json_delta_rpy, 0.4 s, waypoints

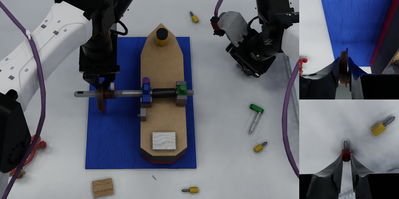R 426 -236 17, 22 25 -94, 81 -58 4, 14. L 345 108 95, 4 1 -100, 3 -100 -1, 13. Camera 4 4 860, 37 0 -93, 2 -100 1

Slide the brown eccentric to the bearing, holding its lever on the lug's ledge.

{"right": {"position": {"x": -0.2, "y": -0.1, "z": 0.0}, "rotation": {"roll": 0.0, "pitch": 0.1, "yaw": 0.0}, "grip": 0.00}, "left": {"position": {"x": 3.8, "y": -4.3, "z": 15.4}, "rotation": {"roll": 0.6, "pitch": -12.6, "yaw": 0.6}, "grip": 0.12}}
